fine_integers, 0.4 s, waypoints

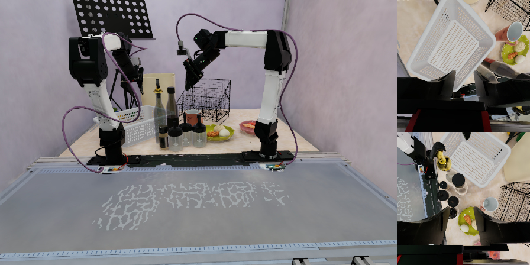R 213 12 262, 7 76 -65, 99 -12 -3, 62. L 263 253 230, 52 -21 -83, -11 -98 18, 46. Camera -816 3 429, 93 -3 -36, -4 -100 -1
21277,1214,26186,-18281,-15907,-8148,6232,26277,25272,22963,28226,-809,8062,4610

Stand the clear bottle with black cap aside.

20966,2703,26864,-17737,-16220,-8302,6190,26294,25664,23401,28389,-942,8158,4512
